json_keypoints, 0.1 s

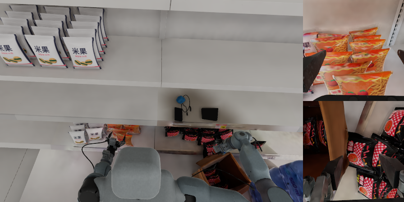R 321 -510 405, 16 10 -98, 88 43 19, 58. L 413 199 385, 95 -17 -27, -18 -98 1, 101. Camera -82 -36 1602, 55 0 -84, 4 -100 2
{"right": {"points": [302.0, -522.4, 523.1, 286.8, -527.2, 397.9, 355.3, -493.6, 412.4]}, "left": {"points": [299.5, 220.0, 416.8, 402.4, 139.4, 385.4, 424.1, 258.8, 384.5]}}

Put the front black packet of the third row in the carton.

{"right": {"points": [315.4, -529.6, 492.4, 310.5, -527.2, 366.3, 378.1, -495.0, 388.5]}}
